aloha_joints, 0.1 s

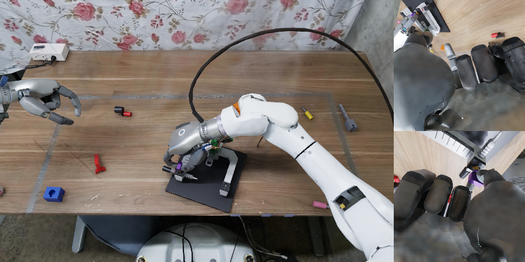R joints -25 -33 -41 -96 -32 45 51, 401 48 106, -14 10 -99, -48 -88 -2, 7, tips -45 -146 234, -45 -161 234, -18 -133 140, 0 -134 138, 15 -145 126. L joints 43 70 8 -83 -25 -20 -58, 477 321 254, -37 -58 -72, 92 -15 -35, 27, tips -61 146 218, -61 181 219, -27 150 121, -12 153 121, 8 162 108. Camera 32 1 866, 55 -1 -84, -1 -100 0
[0.759, 1.225, 0.135, -1.442, -0.437, -0.355, -1.018, 0.28, -0.061, 0.146, 0.218, -0.061, 0.181, 0.219, -0.027, 0.150, 0.121, -0.012, 0.153, 0.121, 0.008, 0.162, 0.108, -0.445, -0.578, -0.724, -1.668, -0.557, 0.785, 0.897, 0.07, -0.045, -0.146, 0.234, -0.045, -0.161, 0.234, -0.018, -0.133, 0.140, 0.000, -0.134, 0.138, 0.015, -0.145, 0.126]

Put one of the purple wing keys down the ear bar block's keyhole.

[0.759, 1.225, 0.135, -1.442, -0.437, -0.355, -1.018, 0.31, -0.061, 0.146, 0.218, -0.061, 0.181, 0.219, -0.027, 0.150, 0.121, -0.012, 0.153, 0.121, 0.008, 0.162, 0.108, -0.457, -0.578, -0.721, -1.677, -0.578, 0.774, 0.886, 0.00, -0.045, -0.146, 0.234, -0.045, -0.161, 0.234, -0.018, -0.133, 0.139, 0.000, -0.134, 0.138, 0.015, -0.145, 0.126]
